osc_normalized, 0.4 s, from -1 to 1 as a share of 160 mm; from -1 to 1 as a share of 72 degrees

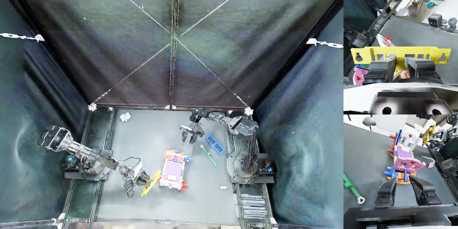R 106 -97 126, -81 34 -48, 15 91 38, 31. L -116 102 157, -30 -82 -49, -61 56 -56, 15. Camera -262 9 1215, 47 -1 -88, 2 -100 2

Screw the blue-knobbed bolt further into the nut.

[0.000, 0.000, 0.000, 0.000, 0.000, 0.000, -0.03, 0.372, -0.084, 0.329, -0.126, 0.420, 0.174, 1.00]
